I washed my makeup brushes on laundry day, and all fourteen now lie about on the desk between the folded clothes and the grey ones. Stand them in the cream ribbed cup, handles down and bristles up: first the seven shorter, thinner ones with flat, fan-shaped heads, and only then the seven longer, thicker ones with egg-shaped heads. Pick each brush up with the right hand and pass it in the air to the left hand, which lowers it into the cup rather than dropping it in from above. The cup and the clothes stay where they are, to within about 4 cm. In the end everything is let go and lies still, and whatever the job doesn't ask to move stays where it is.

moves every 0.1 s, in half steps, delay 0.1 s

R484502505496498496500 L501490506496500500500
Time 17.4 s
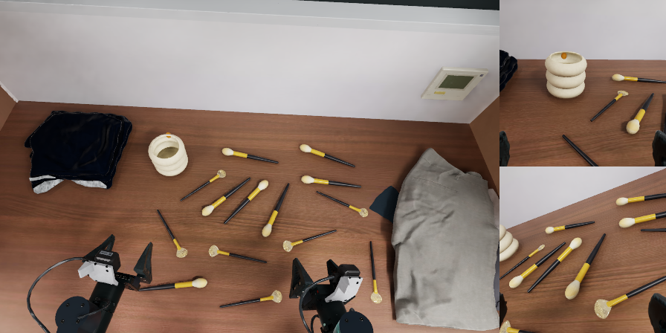C561 R539685291481527594591541506091 L436683301522512597597492479092

R469504509491496493500 L501480512494500503500
R451508516485496487489 L501464534490500505492
R450502522484502483489 L501436552493500507492
R450490526486506481488 L502434568491500509490
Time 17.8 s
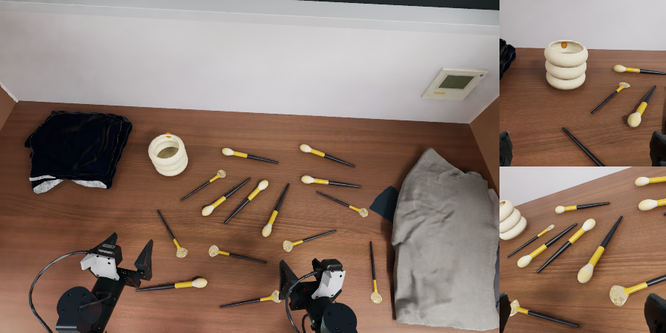C561 R530690291473537589592537513084 L436684304522520596597490480087

R455478532490510483493 L502442572489500511493
R451474536492508483490 L505444576491500511491
R445474537493506485493 L505442580493502513494
R439474537493502487490 L503444582493502513491
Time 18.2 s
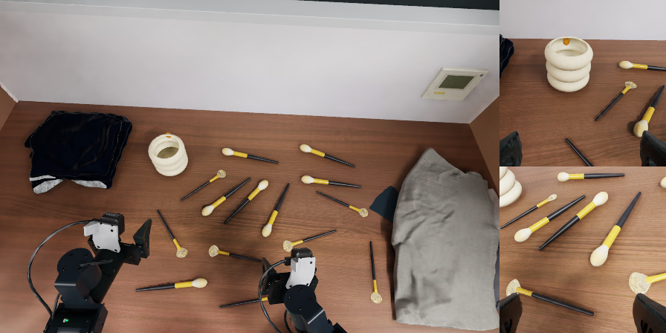C561 R519693294475552582596526513070 L436679315521533592598491481075

R433472536493500489492 L503444582493502513493
R429472536493496491489 L505452580491502513491
R425474537491494491493 L505450582493502511494
R423478535489492491490 L505452584493502511491
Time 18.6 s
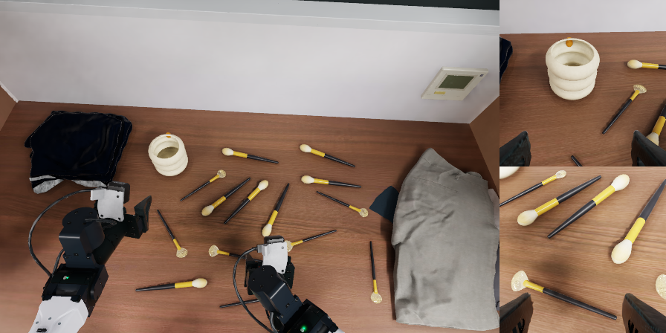C561 R508696298478563574597516516057 L436676328520545587598493482064

R419478535489490491493 L505454584491502511493
R415480534489488491489 L505454586491504513491
R412484530487486493492 L506454588493504513494
R410486530487484493490 L508456588493504513491
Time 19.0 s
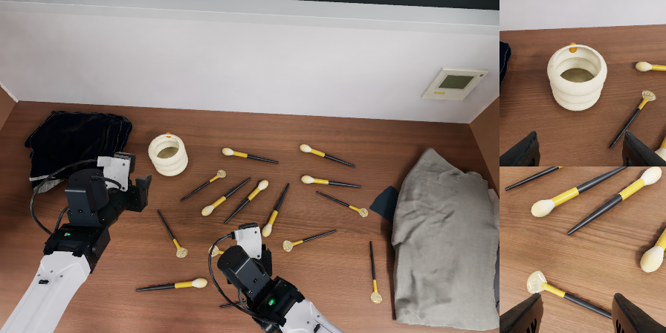C561 R496697302480572566598509520043 L436674341518555581598494482052

R408486528485482493493 L507458586491504511493
R406488528485480493500 L507460582493504511492
R404488528486480495500 L507460578495504510495
R404490528486478495500 L507466554499504508500
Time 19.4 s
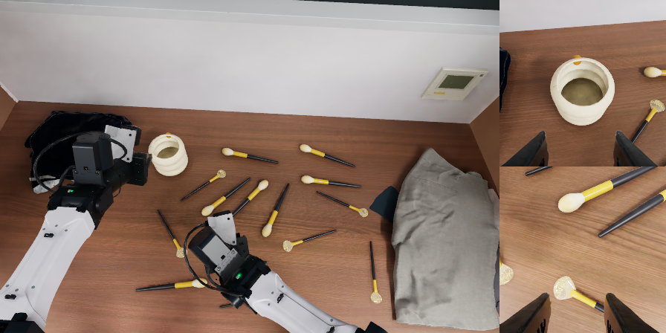C561 R485698305481580557596505526035 L437672352517563576598496482043

R404492526486478495500 L507472532505504506500
R404492526486476495500 L505476516506502505500
R402492527486476495500 L505478514506502503500
R402494527484476495500 L505478514506502503500
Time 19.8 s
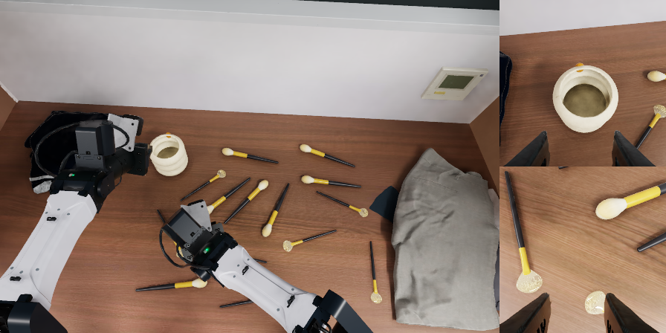C561 R471700309481588544593502536035 L437670357516566573598497482041

R404496524486476497500 L505478514506502503500
R429494516490480501500 L505482510506502503500
R439500513492482501500 L503492506
R445504515492484499500 L500498504
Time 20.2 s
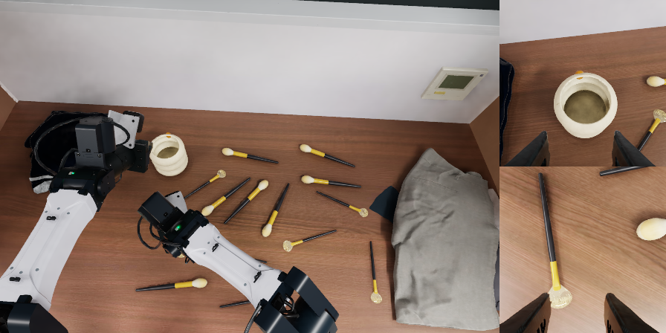C561 R460701313481593533590503544035 L437668358515564575598499481041

R443510517492484501500 L500498504
R455510512494486501500 L500498504
R465510509494488501500 L500496502
R471506511496488502500 L500496502
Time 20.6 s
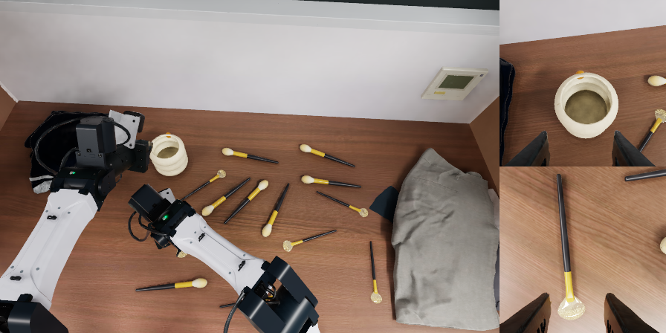C561 R454704314481595526587504549035 L437668358515564575598500481041

R473508510498490502500
R479510510498490500500
R481510512498492500500
R481510512496492500500
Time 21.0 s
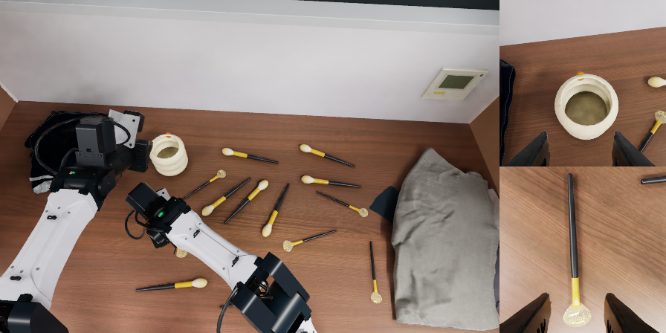C561 R451707315481595523585504553035 L437668358515564575598500481041

R481508512498492502500
R483504510500494502500
R485498509
R487494509
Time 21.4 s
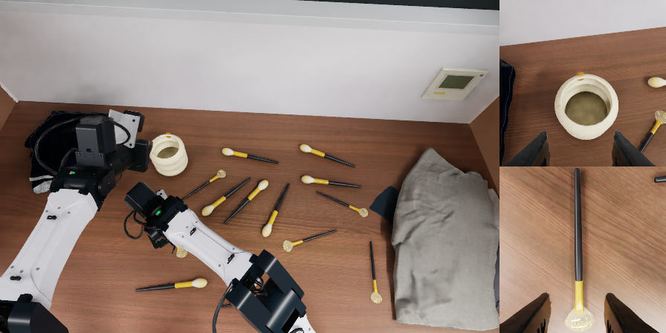C561 R450709314481596520583505555035 L437668358515564575598500481041

R489494509
R489496509
R489496509
R493496507
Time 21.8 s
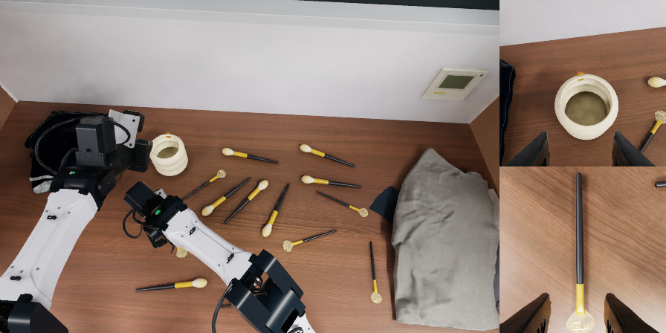C561 R449708315480596521583505555035 L437668358515564575598500481041

R496500502
hold
hold
R495514506
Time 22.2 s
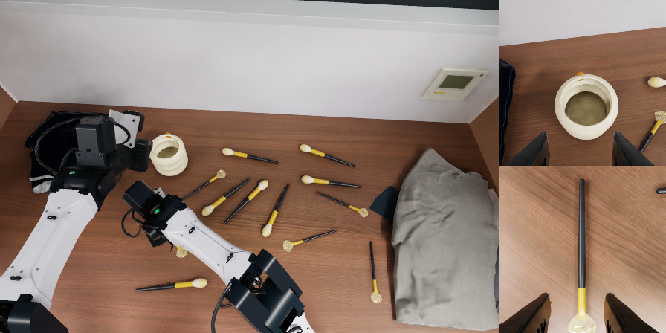C561 R449708315480596521583505556035 L437668358515564575598500481041

R493528511
R489546513
R491552515
R493548513
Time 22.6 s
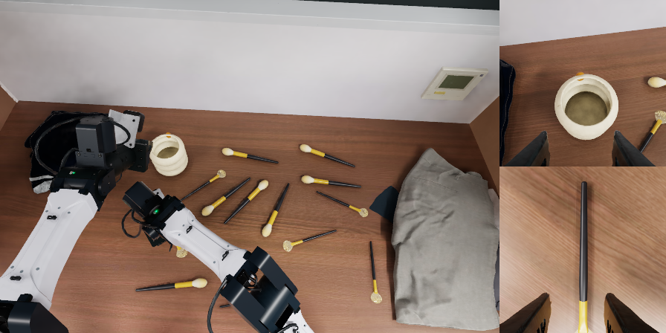C561 R447713317479596521582505556035 L437668358515564575598500481041

R499532508
R501526508
R501522510
R501524510
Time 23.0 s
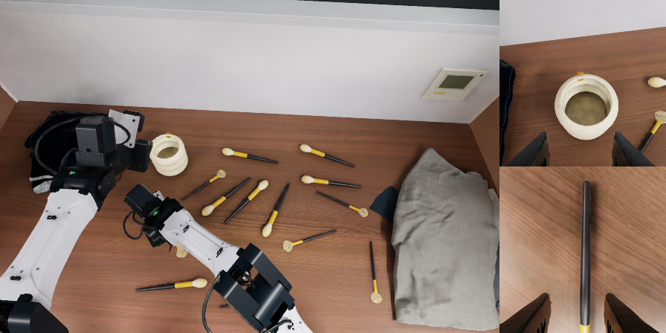C561 R445718318479596521582505557035 L437668358515564575598500481041

R503526508
R503524508
R503514508
R503514508
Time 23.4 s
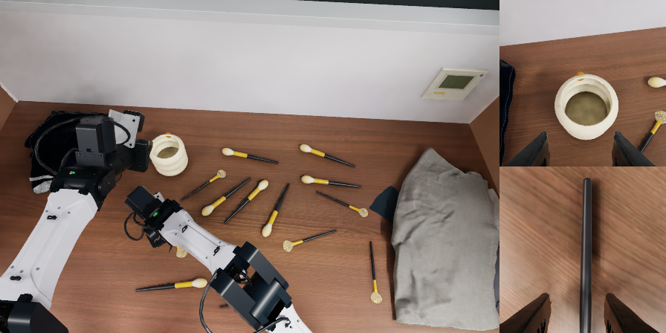C561 R445722318480596521582505557035 L437668358515564575598500481041

R503518508
R503518508
R505514506
R506508505
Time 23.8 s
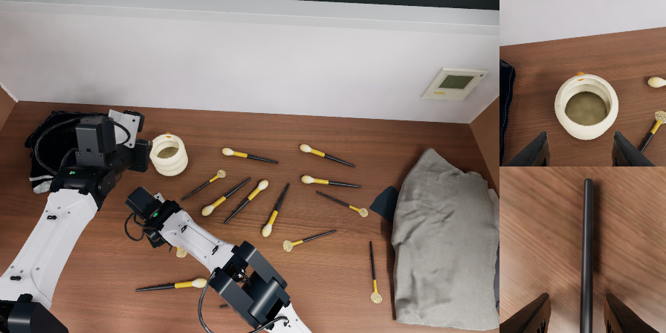C561 R445723318480596521582505557035 L437668358515564575598500481041

R505502508
R505502508
R506504505
R504504502
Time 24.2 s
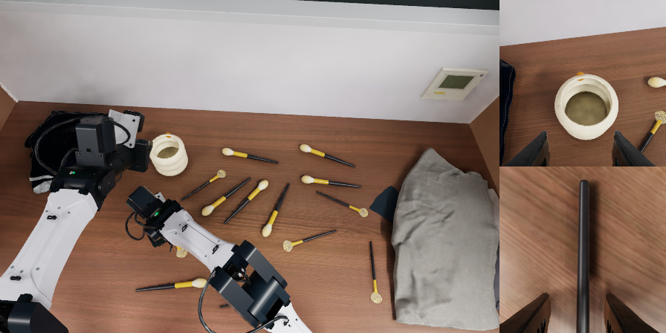C561 R445724319479596521583505556035 L437668358515564575598500481041

R502504498
R504504496
R504504496
R504504496
R504504496
R504504496
R502502498
R502502498
R502502498
R502504498500498498465
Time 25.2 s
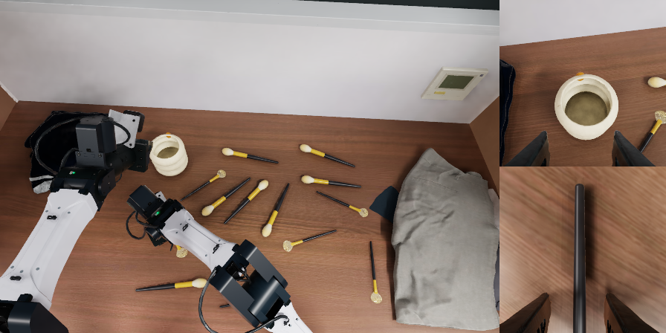C561 R445724320479595521583505556035 L437668358515564575598500481041

R502506498500498498465
R500504498500498500489
R498502498500498500494
R500504496500500500494
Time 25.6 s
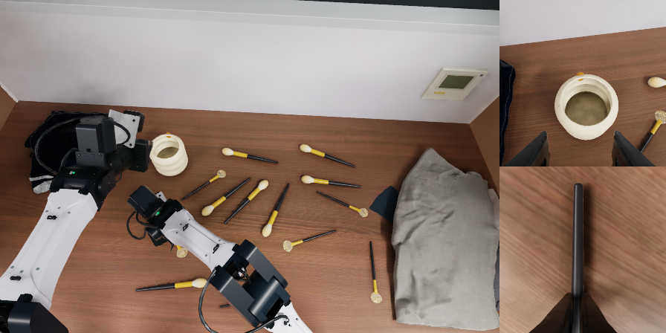C561 R446724320480596522583504556007 L437668358515564575598500481041

R500504498500500500494
R500486498
R502466498
R504450498494512505494
R502432502491526509494
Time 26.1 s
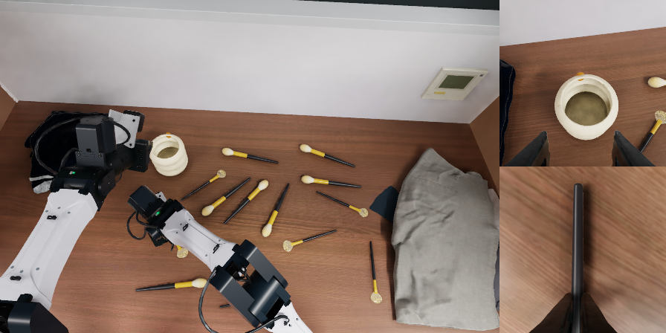C561 R446724319481596521583504556007 L437668358515564575598500481041

R499418508489540515494
R493408517490550521494
R486416523498540522494
R484428523502526520494
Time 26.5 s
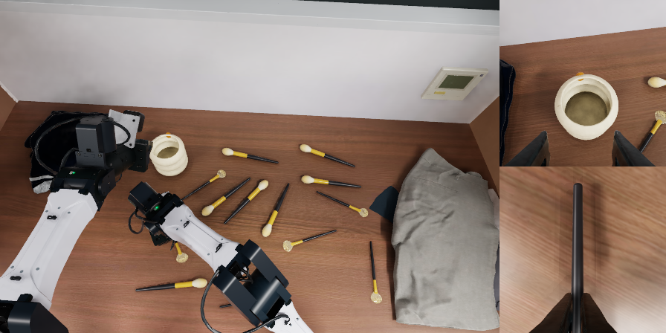C561 R449720317485598514590508542007 L437668358515564575598500481041

R485438517505516516494
R483438518507510513494
R483438518509506511494
R483438518509506511494
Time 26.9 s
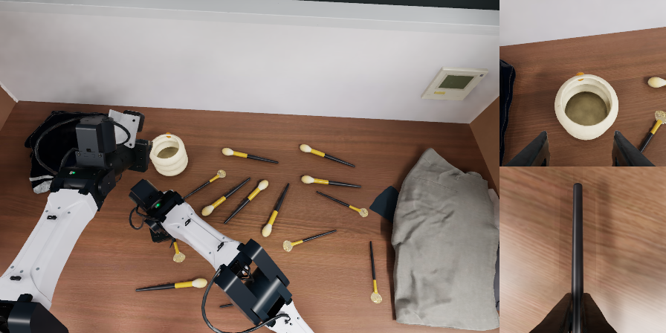C561 R449719317484598513593511535007 L437668358515564575598500481041

R487446515509504511494
R493460511507502507494
R497474506
R498490504
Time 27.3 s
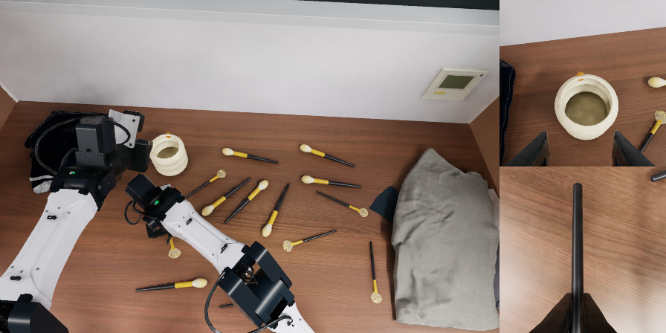C561 R447712319480596516593514534007 L437668358515564575598500481041

hold
R502504502
R502504502
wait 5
R508500495496508500494
R513498491492516503494
R525492486488528505494
R536486481483538508494
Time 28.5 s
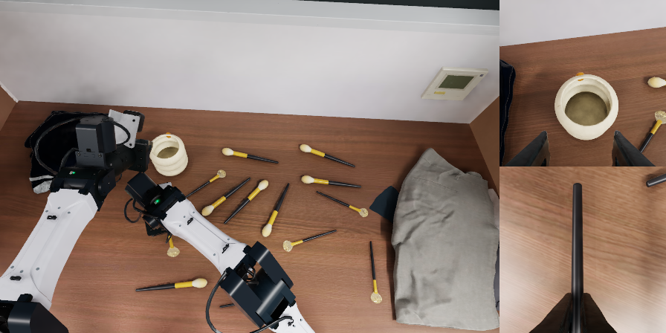C561 R448711319479596517594515530007 L437668358515564575598500481041

R541482482481544510494
R539482485479548512494
R539486485477548510494 L503502490502498496500
R539488485475548508494 L506504479503496492500
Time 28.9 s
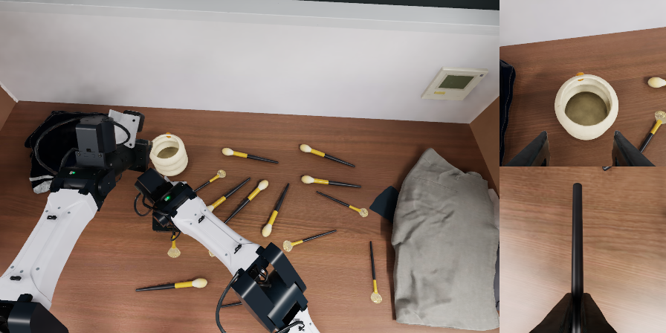C561 R453706319478596515597521508007 L437668358515564576598500481041

R539488487473548508494 L510510457505490484500
R537488489473550508494 L516520434504486478500
R537486491475550508494 L519524422504482472500
R535486491475548508494 L519528416505480467500
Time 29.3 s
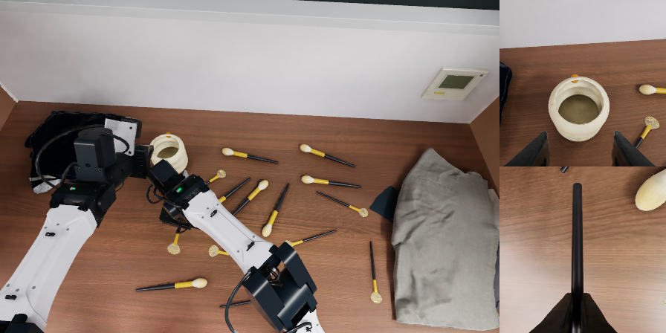C561 R458703319477597511596525485007 L439667355516558580599495483041

R533484491474548506494 L517532416505478465500
R534484493472548506494 L517536416503478464500
R530480499474548506494 L515538416501478464508
R525470506479548510494 L515538416503478462508
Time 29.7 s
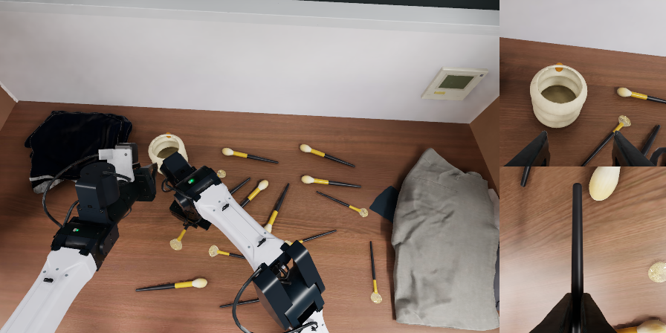C561 R466700319478598505587522456007 L443667340519547586597478491042

R521466510481548510494 L513538419503478462511
R523468508479548508494 L511538419503480462507
R521466508479550508494 L509540421503480462509
R521472510479550508494 L509540423503480462506
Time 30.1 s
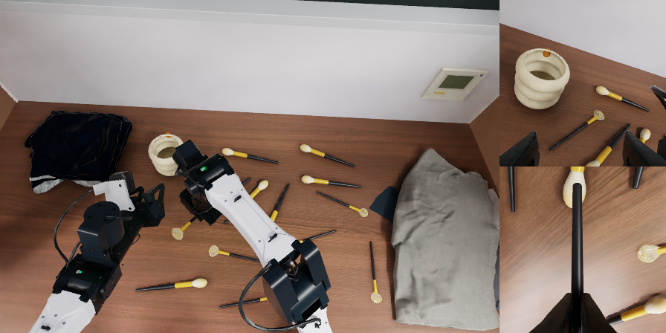C561 R471695321477597501573518434007 L447669327521537590591460496055

R519478508480546506494 L512544427501480462507
R517484507480542506494 L514546429501480462505
R510492505482532504494 L521552438503480462500
R504500502484524503494 L524554448503480464500
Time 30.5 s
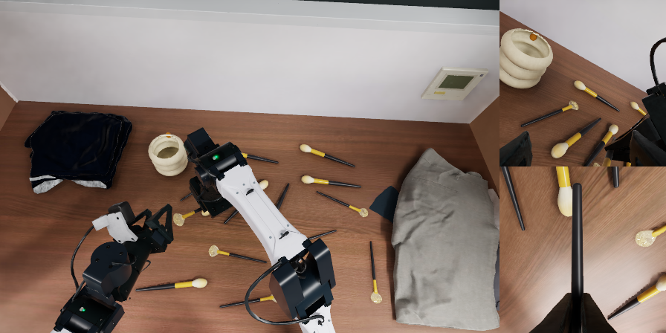C561 R476689324474597500556515418007 L453671315524526593581442496063

R498510500488514501494 L507552467496480476500
R496522496490508499494 L504552482494480480500
R496524496490504499494 L509546493498482480500
R496526496490502499494 L515554493497486484500
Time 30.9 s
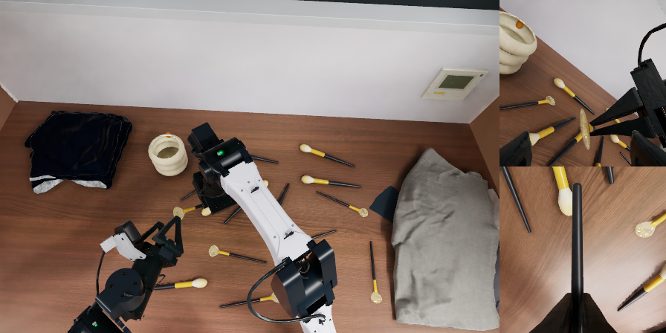C561 R476686324473596500549514414007 L459672310524516596569428495063

R496526496492502499494 L507564493491486491500
R496526498492500499494 L502554496492488495500
R500524496494500497494 L500548498494490497500
R500516498 L500546498494492497500
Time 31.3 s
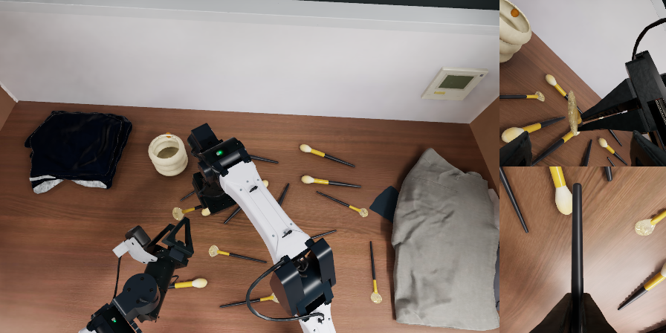C561 R476688324472596498548512413007 L463675310522514597562422497063

R500506500 L502546498494494499500
L502544498494494499500
L504544498494496501500
L498542496494496503500
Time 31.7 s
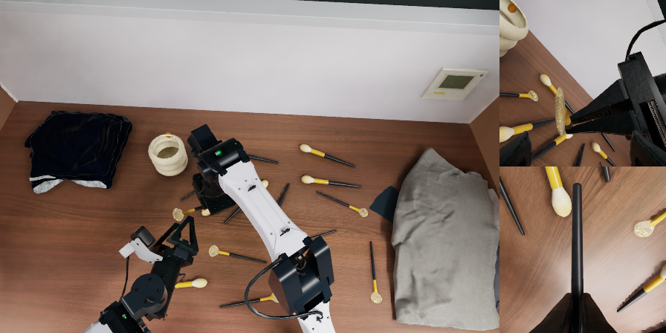C561 R476689324473596497548511413007 L466676311520511597558418497063

L493542493492496505500
L489538491493498507500
L489534491493498507500
L489534493493498507500
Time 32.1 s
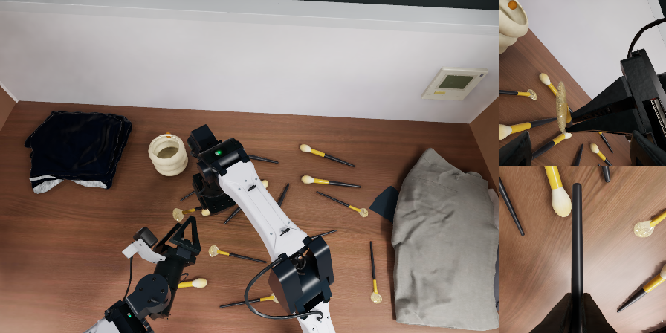C561 R476689324473596497548510413007 L466677311520511597557418498063

L489532493495498506500
L494526495495500506500
L496516496
L500506498
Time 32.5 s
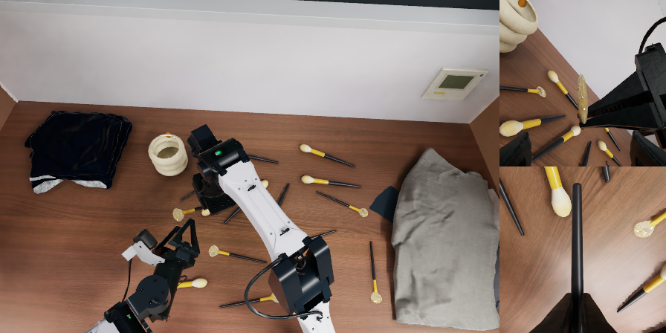C561 R476689324473596497548510413007 L465681310519513597558419500063

L500506498
L500504498
hold
hold
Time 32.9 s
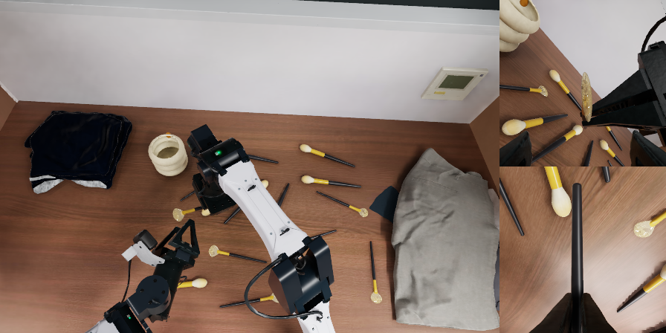C561 R476689324473596497548510413007 L465681310519514597559419500063

hold
hold
L506498518
L511498531
L515496539
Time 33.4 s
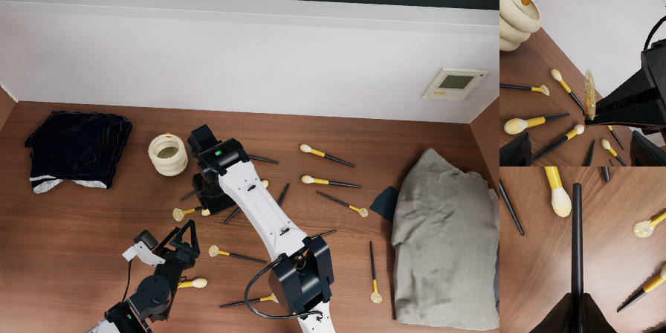C561 R476689324473596497548510413007 L465683311519515597560420501063

L515482535
L515474535508500495500
L513476535508500495500
L511480535506500497500
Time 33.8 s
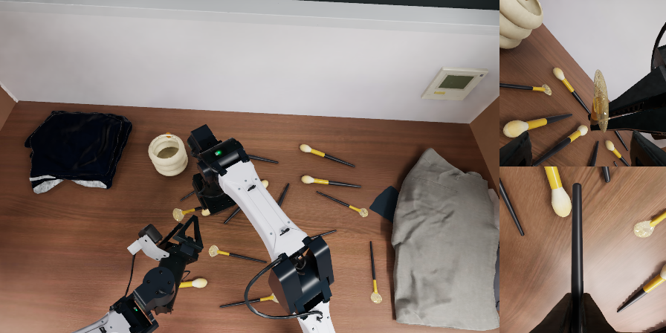C561 R476689324473596497548510413007 L466684314519516597560420502063

L509480533
L511476531506502497500
L509480531506500497492
L509480531506500497492
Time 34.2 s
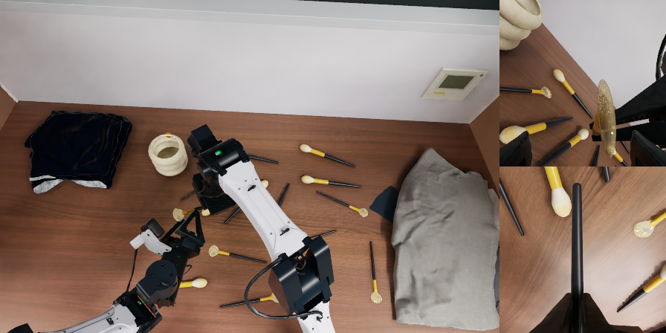C561 R476689324473596497548510413007 L467685317518517597560420502062

L506482526506500497500
L506478522506500497500
L506478518508500497500
L506478518506500497500
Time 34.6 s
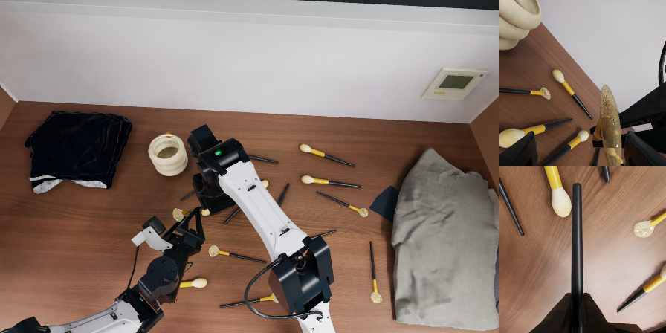C561 R476689324473596497548510413007 L467685319518516597560420502056

L503480516
L503480516
L503484512
L503492508
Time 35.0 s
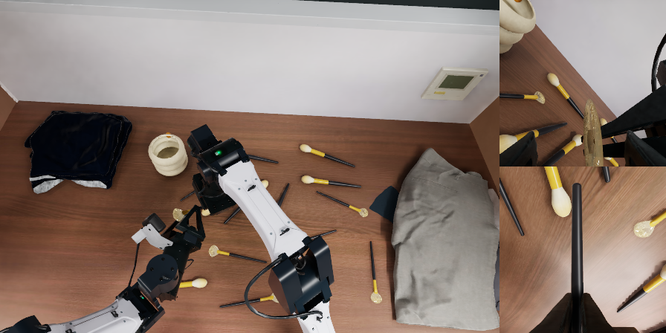C561 R476689324473596497548510413007 L468683320519514597559419501056

L500498504
hold
hold
hold
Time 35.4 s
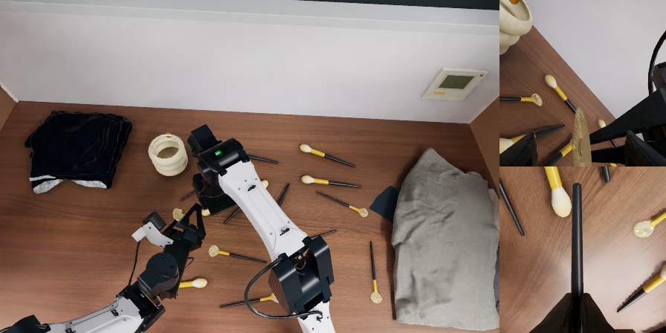C561 R476689324473596497548510413007 L468683321519514597559419500056

L500500502500500500460
L500500502500500500460
L500500502500500500479
hold
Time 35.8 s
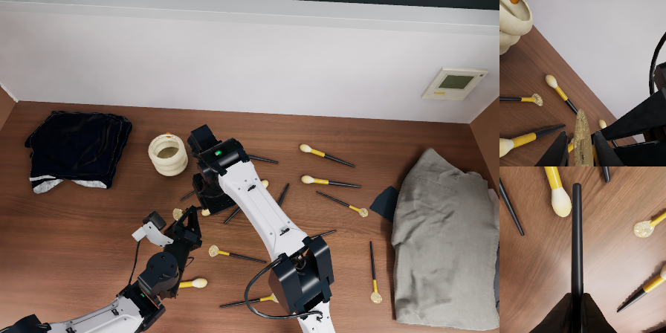C561 R476689324473596497548510413007 L468683321519514597559419500017

hold
hold
hold
L500500500502500500485
L500500500502500500485
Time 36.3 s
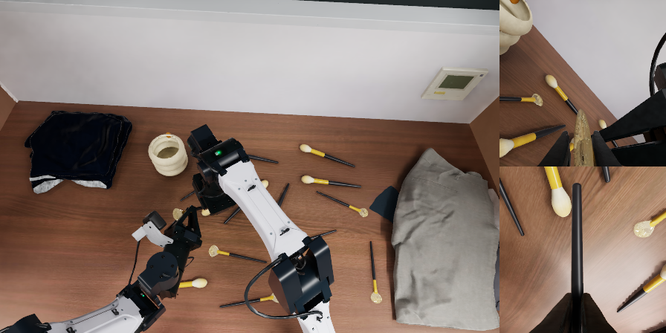C561 R476689324473596496548510413007 L468683321519514597559419500011

L500502500500500502494
L498502498500500502494
R508490497500500500528 L490498505500500502494
R513480493500500500528 L483496510
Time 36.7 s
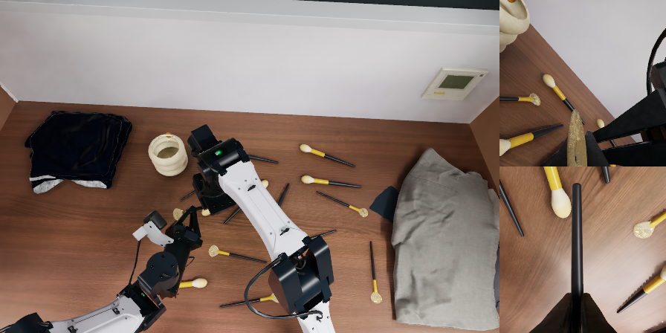C561 R476689324473596496548510413011 L468683321520513597559419499006

R519476488504488500519 L476482524495502508494
R523470488510478499500 L477468534493506515494
R529472485514464501500 L478436546495510514494
R530472481518454500500 L481426554496512518494
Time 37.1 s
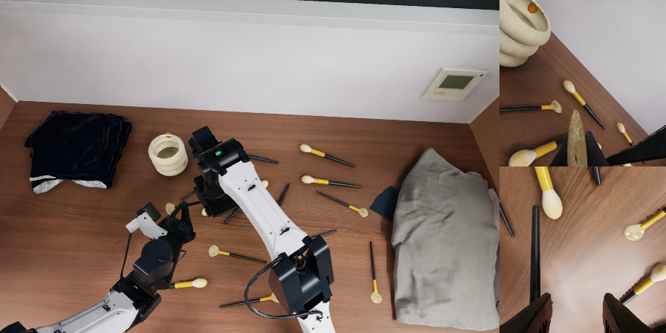C561 R477690323475597494551508415033 L463685325515522596565424507006

R530474481522448500500 L481426556496516520494
R527478484524446500500 L483428558496518522494
R525486486524444500500 L483432558494520525494
R525490486524442498500 L485434560494522525494
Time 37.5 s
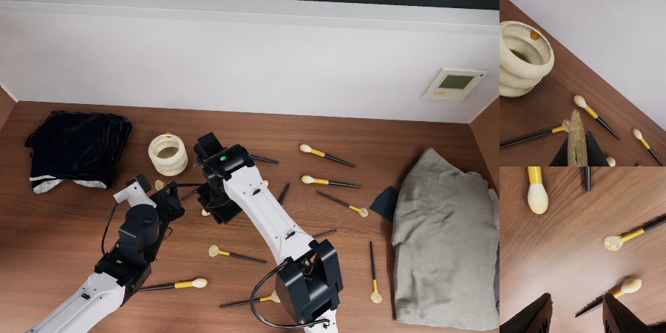C561 R481691318478597492571511431033 L456675336514533593575435511006

R525490484524442498500 L485444562490522527494
R523490484524442498500 L483452562488522527494
R523488484524442498500 L484454566490524529494
R523490486522442498500 L482454568492524529494
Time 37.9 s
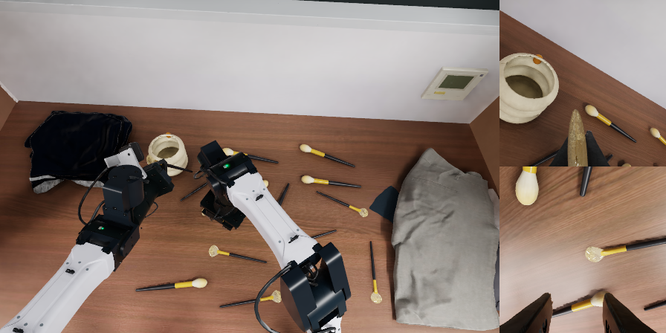C561 R485695315481598492587513452033 L450668347515544588585448511006

R523490486522442498500 L482460570490524529494
R521492486522440498500 L480464570488524529494
R521492484522440498500 L478466572490526529494
R519492484520440498500 L476470574490526529494
